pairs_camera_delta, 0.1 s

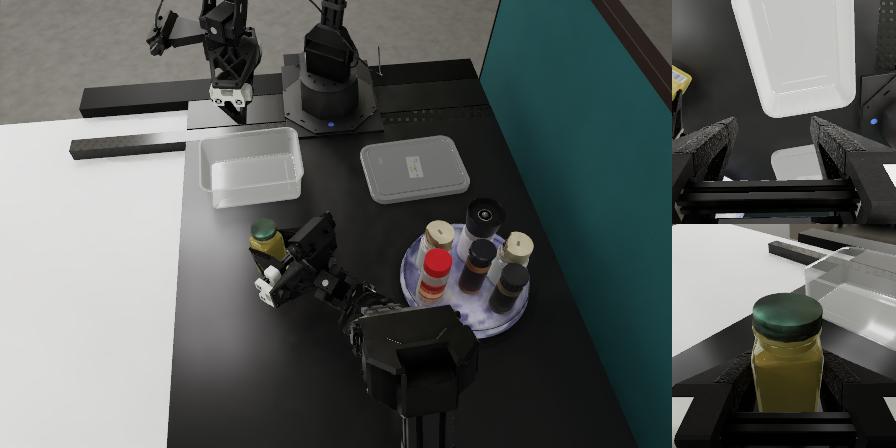R -121 34 893, -77 -40 50, 63 -62 47, 40. L -154 -195 876, -2 61 79, 4 -79 61, 58. Camera 815, 0 -59 -81

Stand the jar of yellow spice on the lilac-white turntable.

R: position x=+39 y=+1 z=-31 rotation rx=+2.1 ry=+1.8 rz=+5.0 grip=-40 | L: position x=+5 y=-3 z=+9 rotation rx=+1.6 ry=+0.8 rz=-0.6 grip=+1
